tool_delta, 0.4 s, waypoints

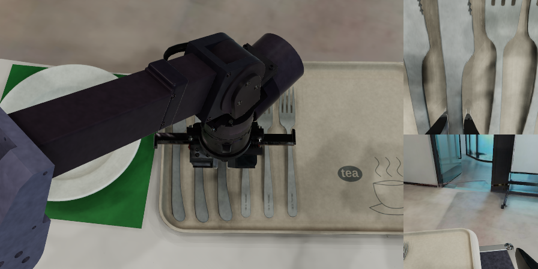R 298 450 171, 10 8 99, 99 4 -10, 88. L 28 653 289, 1 100 9, 100 0 -1, 13. Camera 678, 0 89 45, 100 0 0

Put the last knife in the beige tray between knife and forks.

R500500500500500500501 L498499507501499500515
